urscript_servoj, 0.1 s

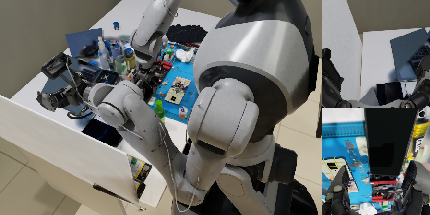R joints 36 -82 -51 -102 10 -10 41, 366 -64 77, 6 2 -100, 100 -1 6, 91. L joints 78 -86 -94 -139 81 -1 -64, 479 249 339, 97 -5 -23, -5 -100 0, 121. Camera -18 567 868, 27 -56 -78, -90 -44 0
servoj([0.6229, -1.4328, -0.8968, -1.7782, 0.1718, -0.1699, 0.7195]) # right
rq_move(64) # right
servoj([1.3672, -1.5030, -1.6372, -2.4220, 1.4175, -0.0156, -1.1215]) # left
rq_move(0) # left

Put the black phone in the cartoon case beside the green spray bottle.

servoj([0.6084, -1.4552, -0.8851, -1.7401, 0.1831, -0.1703, 0.7262]) # right
rq_move(60) # right
